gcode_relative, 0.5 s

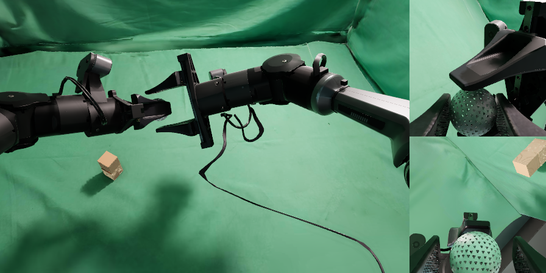R 368 92 197, 5 94 -32, -71 -19 -68, 61. L 366 95 200, 42 -81 -40, -49 -57 66, 39. Camera 25 33 594, 58 -4 -82, -7 -100 0

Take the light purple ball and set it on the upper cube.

T1 G91 G1 X-2.1 Y-11.5 Z2.2 A-1.0 B-0.4 C-1.5 S75.2
T2 G91 G1 X-16.3 Y35.7 Z3.3 A3.5 B-0.1 C0.0 S34.1
